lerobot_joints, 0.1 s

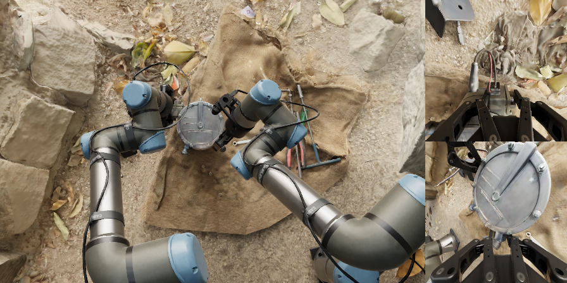R joints -61 -111 -109 -51 124 -2, 482 -23 105, -24 49 -84, 43 -72 -55, 34. L joints -91 -121 -93 -56 77 -74, 640 97 73, 1 -22 -98, 96 -28 7, 62. Camera 352 33 1439, 11 -3 -99, -25 -97 0
{"right_j1.pos": -61.4, "right_j2.pos": -110.9, "right_j3.pos": -108.6, "right_j4.pos": -50.6, "right_j5.pos": 123.8, "right_j6.pos": -2.5, "right_grip.pos": 39, "left_j1.pos": -91.0, "left_j2.pos": -121.2, "left_j3.pos": -93.2, "left_j4.pos": -56.2, "left_j5.pos": 76.6, "left_j6.pos": -74.3, "left_grip.pos": 71}

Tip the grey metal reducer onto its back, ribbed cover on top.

{"right_j1.pos": -61.6, "right_j2.pos": -110.8, "right_j3.pos": -108.3, "right_j4.pos": -51.1, "right_j5.pos": 123.8, "right_j6.pos": -2.7, "right_grip.pos": 57, "left_j1.pos": -91.0, "left_j2.pos": -121.0, "left_j3.pos": -93.1, "left_j4.pos": -56.4, "left_j5.pos": 76.6, "left_j6.pos": -74.2, "left_grip.pos": 91}
